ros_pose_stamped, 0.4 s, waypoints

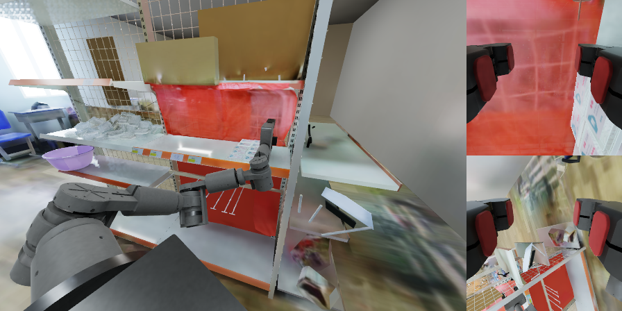R 256 -511 140, 77 -1 -64, -64 4 -77, 106. L 947 455 93, 92 39 -6, -8 2 -100, 106. Base. Head 40 26. Camera 116 30 376, 68 59 -43, 65 -76 0
right_pose: {position: {x: 0.2557, y: -0.5113, z: 0.1398}, orientation: {x: -0.627, y: 0.652, z: -0.299, w: 0.304}}
right_gripper: {position: 0.1060}
left_pose: {position: {x: 0.9469, y: 0.4546, z: 0.0926}, orientation: {x: -0.597, y: 0.417, z: -0.362, w: 0.581}}
left_gripper: {position: 0.1060}
base: {forward: 0.0000, left: 0.0000, turn_left: 0.000}
head: {pan: 0.699, tilt: 0.450}

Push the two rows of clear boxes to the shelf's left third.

right_pose: {position: {x: 0.2556, y: -0.5114, z: 0.1392}, orientation: {x: -0.627, y: 0.652, z: -0.301, w: 0.303}}
left_pose: {position: {x: 0.9387, y: 0.4737, z: 0.0924}, orientation: {x: -0.600, y: 0.416, z: -0.357, w: 0.582}}
base: {forward: 0.0000, left: 0.0000, turn_left: -0.001}
